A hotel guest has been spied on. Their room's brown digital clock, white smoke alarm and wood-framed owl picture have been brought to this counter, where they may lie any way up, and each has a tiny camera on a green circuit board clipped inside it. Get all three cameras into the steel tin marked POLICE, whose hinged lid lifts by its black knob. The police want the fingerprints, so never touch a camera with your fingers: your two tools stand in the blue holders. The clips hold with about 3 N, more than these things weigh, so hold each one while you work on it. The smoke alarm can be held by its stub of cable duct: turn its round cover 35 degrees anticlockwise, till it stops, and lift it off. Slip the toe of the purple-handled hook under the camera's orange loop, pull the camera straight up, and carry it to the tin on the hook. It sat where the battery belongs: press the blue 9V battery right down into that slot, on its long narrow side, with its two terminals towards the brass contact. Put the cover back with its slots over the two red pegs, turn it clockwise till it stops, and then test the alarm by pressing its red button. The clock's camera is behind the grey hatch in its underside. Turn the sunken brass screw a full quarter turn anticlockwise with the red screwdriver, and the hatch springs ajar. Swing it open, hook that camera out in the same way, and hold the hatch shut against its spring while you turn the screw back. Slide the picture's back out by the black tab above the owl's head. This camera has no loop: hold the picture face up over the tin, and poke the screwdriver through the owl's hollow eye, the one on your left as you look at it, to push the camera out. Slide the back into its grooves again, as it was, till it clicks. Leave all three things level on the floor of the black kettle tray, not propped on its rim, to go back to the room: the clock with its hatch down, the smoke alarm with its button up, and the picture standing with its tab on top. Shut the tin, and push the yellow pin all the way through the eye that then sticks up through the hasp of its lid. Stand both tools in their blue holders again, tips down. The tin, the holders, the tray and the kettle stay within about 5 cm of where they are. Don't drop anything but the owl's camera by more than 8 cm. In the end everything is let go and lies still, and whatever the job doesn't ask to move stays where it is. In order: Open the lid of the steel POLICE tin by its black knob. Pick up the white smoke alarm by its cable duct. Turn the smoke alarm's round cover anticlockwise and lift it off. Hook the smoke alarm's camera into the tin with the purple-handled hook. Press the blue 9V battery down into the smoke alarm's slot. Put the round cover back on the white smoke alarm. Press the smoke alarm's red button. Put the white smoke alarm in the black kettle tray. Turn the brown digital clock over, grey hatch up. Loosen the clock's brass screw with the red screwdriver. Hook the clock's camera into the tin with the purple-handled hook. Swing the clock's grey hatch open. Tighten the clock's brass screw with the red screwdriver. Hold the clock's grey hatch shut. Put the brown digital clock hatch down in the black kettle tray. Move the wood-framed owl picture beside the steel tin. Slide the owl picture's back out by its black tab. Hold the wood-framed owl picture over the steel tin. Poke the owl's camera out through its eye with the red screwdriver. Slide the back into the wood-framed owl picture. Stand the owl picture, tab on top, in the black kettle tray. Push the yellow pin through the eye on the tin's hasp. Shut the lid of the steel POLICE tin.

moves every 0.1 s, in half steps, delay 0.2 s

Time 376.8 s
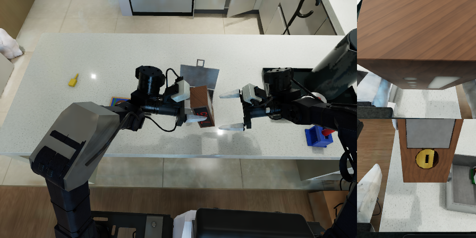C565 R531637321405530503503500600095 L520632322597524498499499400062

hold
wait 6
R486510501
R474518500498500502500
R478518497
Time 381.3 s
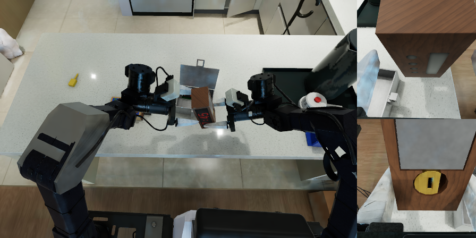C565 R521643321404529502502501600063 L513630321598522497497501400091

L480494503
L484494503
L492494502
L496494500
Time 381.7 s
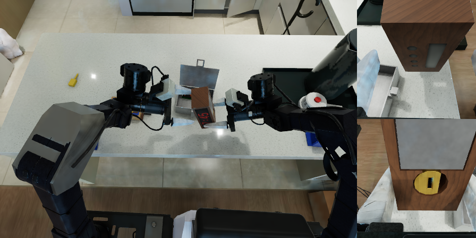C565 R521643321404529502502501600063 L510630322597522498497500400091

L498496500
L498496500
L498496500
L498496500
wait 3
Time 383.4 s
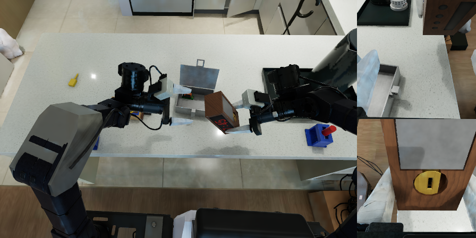C565 R537635312419559501502501600062 L510629322598522498498501400091

R523508485500500464490
R517512483498498462490
R515516483498496462490
R511520485498496462490
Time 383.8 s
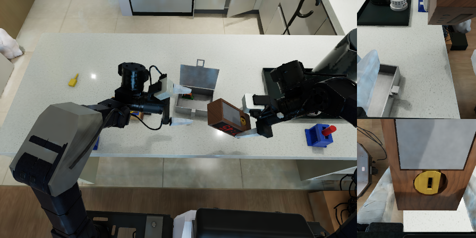C565 R543637309438578502504500600062 L510629322598522498498501400091

R509530487498498462490
R507532488498498462490
R503542490496498462490
R498548492496498462490
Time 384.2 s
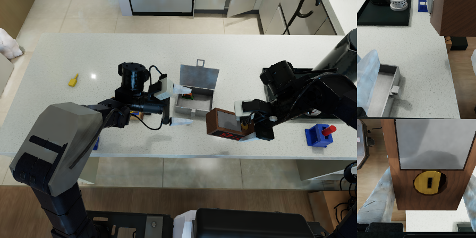C565 R546641307461592502502498600062 L510629322598522498498501400091

R488562499496498466490
R480568501496498470490
R480564501496498474490
R480552503497498482490
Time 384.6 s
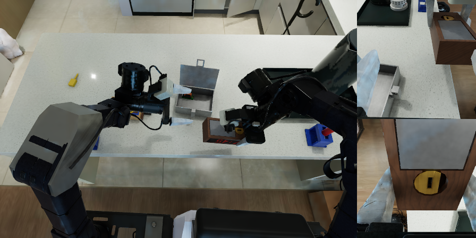C565 R545651308483599501502499600062 L510629322598522498498501400091

R482540505499498488490
R486534505499498488490
R488530503497498490490
R492524500498500492490
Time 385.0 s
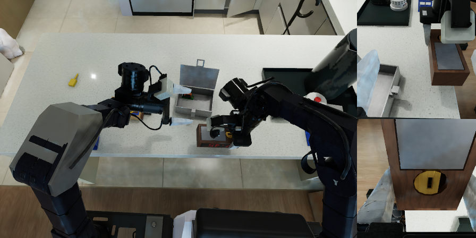C565 R542659308491600500501500600063 L510629322598522498498501400091

R496520498500500492490
R496518498500500492490
R494518498498500492490
R496520500498498492490
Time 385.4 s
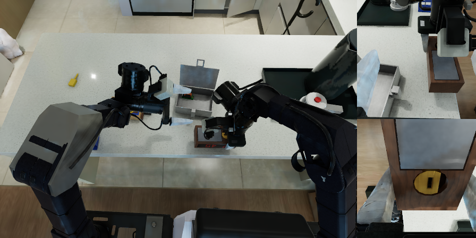C565 R541663309495600500501500600063 L510629322598522498498501400091

R496518498498498494490
R500512496
R500506496
R502504496
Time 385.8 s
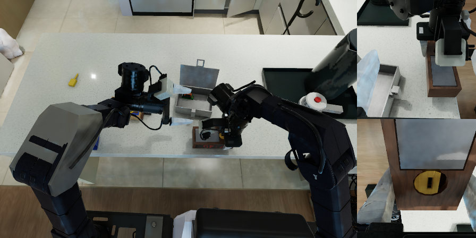C565 R539666310498600500501500600063 L510629322598522498498501400091

R502504496
R502504496
R502504496
hold
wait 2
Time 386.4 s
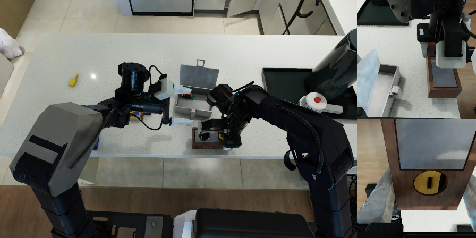C565 R539666309498600500500500600063 L510629322598522498498501400091

hold
R502510502
R502520502500502498490
R502526502
R502518502
R502514502
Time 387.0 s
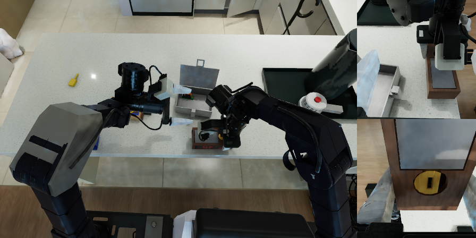C565 R539668310499600500501500600063 L510629322598522498498501400091

R502514502500502502490
R502516502
R502516500
R502516500
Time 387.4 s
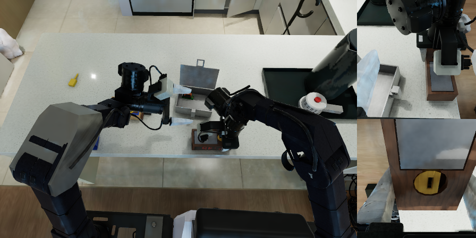C565 R539671310499600500501500600063 L510629322598522498498501400091

R502510502
R502506502
hold
hold
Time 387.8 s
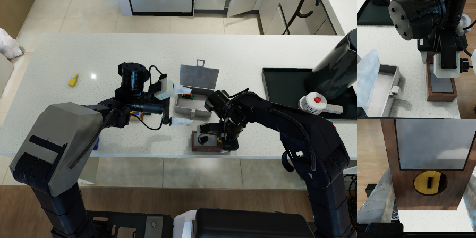C565 R539673309499600500501500600063 L510629322598522498498501400091

R502502502
hold
R502502502
R502502502
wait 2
R502502502500502500520
R502502502500502498520
R502500500500500498517
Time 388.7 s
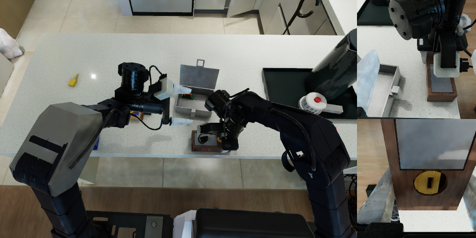C565 R539673310499600499501501600065 L510629322598522498498501400091

R500500496
hold
hold
hold
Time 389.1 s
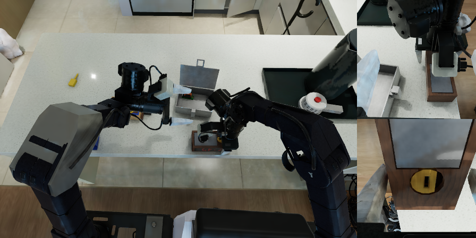C565 R539673310498600500502500600081 L510629322598522498498501400091

R500472498500500500510
R498440498500500500510
R494440500502498502506
R504438504506504504508 L508518494500500504485
